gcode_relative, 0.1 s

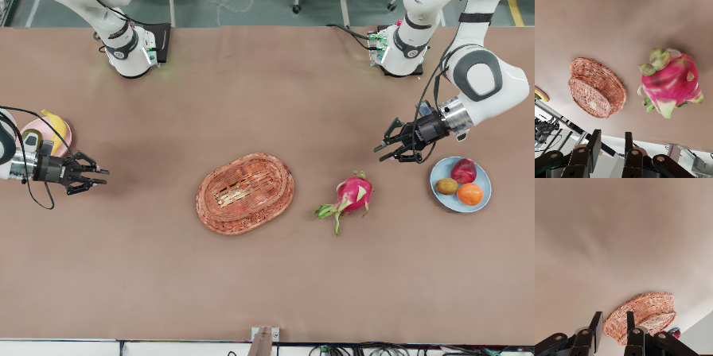R 534 -489 145, -8 73 -67, -81 34 47, 25. L 491 335 219, 25 -77 -59, 70 56 -44, 24. Camera 868 28 1050, -34 -2 -94, -1 100 -2

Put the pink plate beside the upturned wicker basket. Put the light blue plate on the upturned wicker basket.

T1 G91 G1 X-14.8 Y-25.8 Z-4.3 A-1.6 B-4.6 C2.6 S25.2
T2 G91 G1 X2.0 Y27.7 Z-3.2 A3.1 B-5.2 C-6.2 S24.8
